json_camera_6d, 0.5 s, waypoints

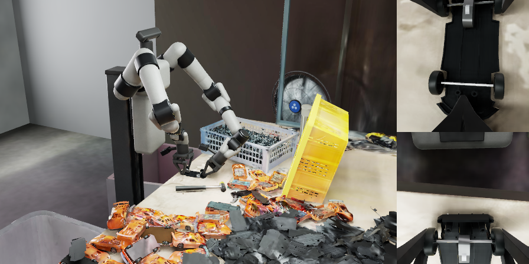R -64 179 1975, 9 95 31, 36 -32 88, 60. L 30 194 1944, -65 70 30, 29 -14 95, 0. Camera 864, 0 -94 -34
{"right": {"position": [-0.064, 0.179, 1.975], "rotation": [-0.930, -0.035, 0.365, 0.357, -0.321, 0.878], "gripper": 0.060}, "left": {"position": [0.030, 0.194, 1.944], "rotation": [-0.706, -0.700, 0.107, 0.287, -0.144, 0.947], "gripper": 0.000}}

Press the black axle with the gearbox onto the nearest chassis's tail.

{"right": {"position": [-0.065, 0.184, 1.978], "rotation": [-0.933, -0.035, 0.358, 0.349, -0.325, 0.879], "gripper": 0.048}, "left": {"position": [0.031, 0.198, 1.949], "rotation": [-0.711, -0.697, 0.097, 0.285, -0.160, 0.945], "gripper": 0.000}}
